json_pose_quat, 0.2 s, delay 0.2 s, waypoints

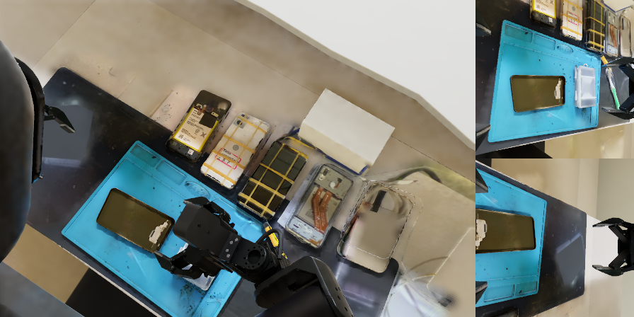R 196 0 103, -4 82 -57, 100 5 0, 89. L 201 245 117, 3 -70 -71, -100 -4 0, 89. Camera 121 -172 872, 29 17 -94, 51 -86 0
{"right": {"position": [0.196, 0.000, 0.103], "rotation": [0.335, -0.612, -0.642, -0.318], "gripper": 0.089}, "left": {"position": [0.201, 0.245, 0.117], "rotation": [0.263, 0.667, -0.640, 0.275], "gripper": 0.089}}

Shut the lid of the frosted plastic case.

{"right": {"position": [0.201, -0.024, 0.122], "rotation": [0.336, -0.612, -0.644, -0.314], "gripper": 0.090}, "left": {"position": [0.201, 0.246, 0.117], "rotation": [0.263, 0.669, -0.638, 0.275], "gripper": 0.090}}
